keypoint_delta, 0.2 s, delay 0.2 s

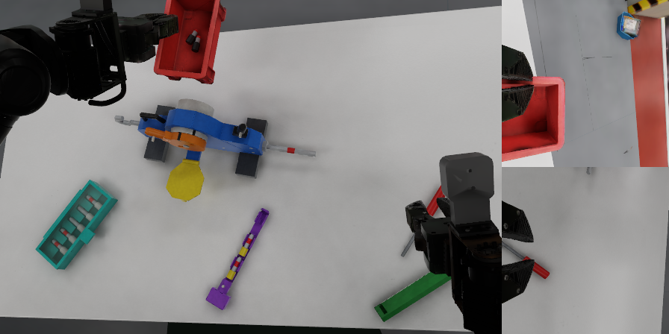R 134 738 114, -4 87 49, 100 0 8, 23. L -280 672 443, 18 74 65, 97 -4 -22, 4. Camera 862, -19 95 24, 98 20 0

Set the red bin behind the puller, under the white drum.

R500500500496500500505500500 L499610490496504498505504496
